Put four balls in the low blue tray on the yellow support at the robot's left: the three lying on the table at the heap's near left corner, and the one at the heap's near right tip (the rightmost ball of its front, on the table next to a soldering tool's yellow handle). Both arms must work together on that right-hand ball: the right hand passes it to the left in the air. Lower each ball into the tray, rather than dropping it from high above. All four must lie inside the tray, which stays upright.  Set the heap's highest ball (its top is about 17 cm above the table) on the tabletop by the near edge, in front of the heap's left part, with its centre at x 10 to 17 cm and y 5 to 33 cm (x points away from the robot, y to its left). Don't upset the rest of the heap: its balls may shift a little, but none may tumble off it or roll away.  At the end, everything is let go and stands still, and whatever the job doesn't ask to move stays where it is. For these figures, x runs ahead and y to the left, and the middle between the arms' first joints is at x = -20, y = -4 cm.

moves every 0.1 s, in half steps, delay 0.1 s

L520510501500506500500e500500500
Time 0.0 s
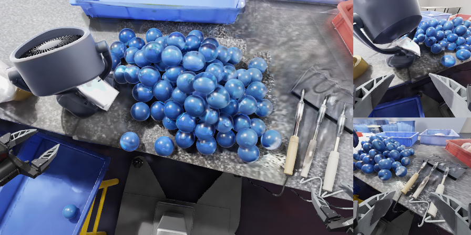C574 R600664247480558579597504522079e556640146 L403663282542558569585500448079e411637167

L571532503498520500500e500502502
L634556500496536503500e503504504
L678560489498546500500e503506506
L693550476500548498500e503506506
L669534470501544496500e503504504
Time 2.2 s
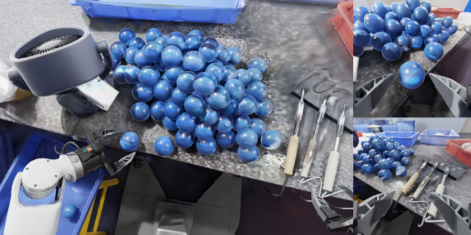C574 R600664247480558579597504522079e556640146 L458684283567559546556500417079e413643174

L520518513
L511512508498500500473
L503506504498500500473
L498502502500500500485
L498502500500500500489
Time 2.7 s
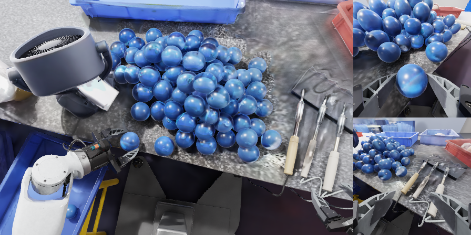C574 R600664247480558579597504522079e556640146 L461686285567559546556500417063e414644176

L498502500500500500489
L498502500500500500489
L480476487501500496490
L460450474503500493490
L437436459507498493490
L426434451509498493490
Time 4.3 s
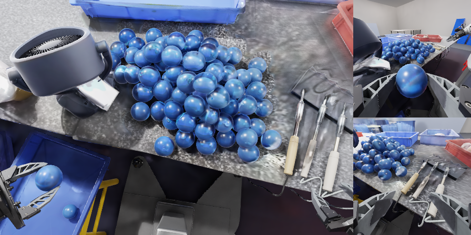C574 R600664247480558579597504522079e556640146 L417649254577535553556500417063e409619154

hold
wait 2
L494502503502498500490e502502500
L478512517502490500490e503512506
L455528535500476498490e504524512
L431546549499466496490e507534517
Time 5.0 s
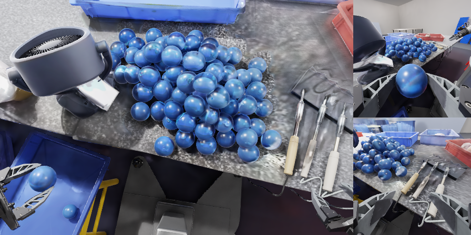C574 R600664247480558579597504522079e556640146 L413651256574535557561500421063e408619154

L410564556499458496490e508544525
L392582561497450494490e509552531
L380600561493444493490e510558539
L373622556489440494490e513562547
L376642549487438492490e514564554
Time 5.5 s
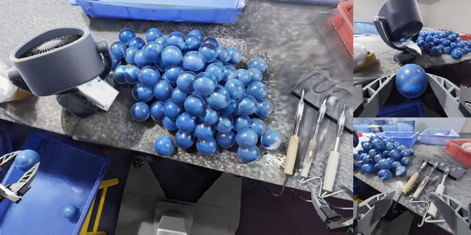C574 R600664247480558579597504522079e556640146 L385672270544537582589496454063e410631162

L384664538482438491490e516564562
L401682525478442491490e517564570
L424694516472444492490e518560578
L451700508469448493490e521554582
L480698501467456493490e519548586
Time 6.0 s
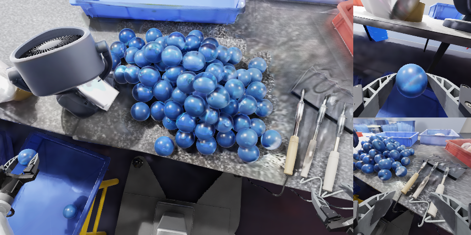C574 R600664247480558579597504522079e556640146 L358717276499554584599489508063e414645178

L503690495463464496490e520542590
L525674492461470498490e520534590
L541654492462476500490e520526588
L551632490462482502490e519520586
L555608491464488504490e519514582
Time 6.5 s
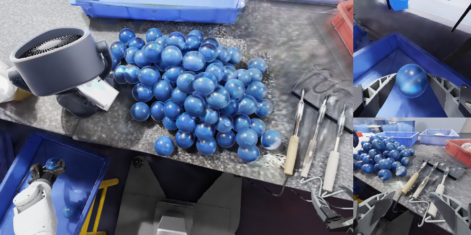C574 R600664247480558579597504522079e556640146 L359762272477579557592499540063e419654199

L556584495466494505490e516508575
L550564496471498507490e514504567
L544546497477500506490e511500559
L536532498481500505490e509498545
L526520500484502504490e507498535
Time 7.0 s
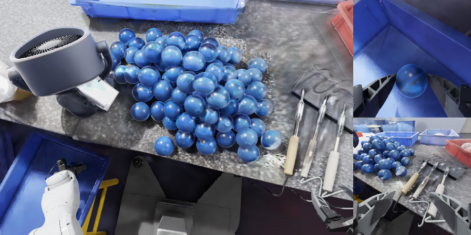C574 R600664247480558579597504522079e556640146 L370780269469590532589515542063e423656215

L515510504492502503490e503498522
L507504503e502498510
hold
L499498504
L499498504
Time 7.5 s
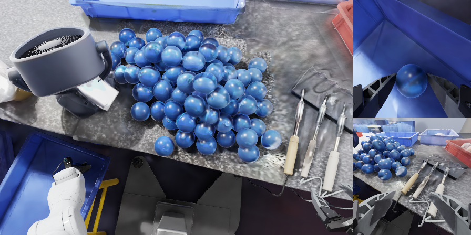C574 R600664247480558579597504522079e556640146 L373782269468591528589519540063e424656219

L499498504
L498498502
hold
L498500500500500500516
L500500498500500500516
L500500500500500500511
hold
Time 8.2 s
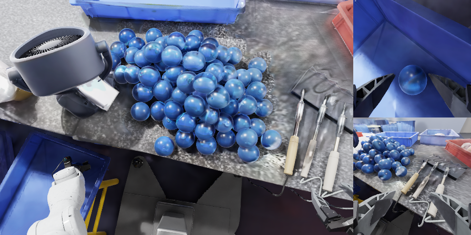C574 R600664247480558579597504522079e556640146 L373782270468590528589519541077e424656219

hold
hold
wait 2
L511476492
L514468488
L517448479
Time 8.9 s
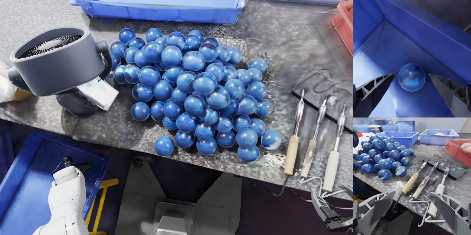C574 R600664247480558579597504522079e556640146 L375780269468591527590519540078e426657213

L536426468506512499500
L554414455512522496500
L562416440511528494500
L568420441511530494500
L572424440511530494500
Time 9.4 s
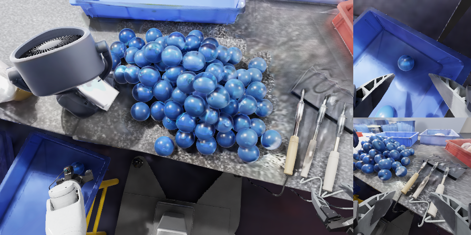C574 R600664247480558579597504522079e556640146 L387762259477589538595513527078e436653182

L574424440513532492500
L574424440513532492500
L573424438511530492500
L576422444511530492500
L577422450511532492500
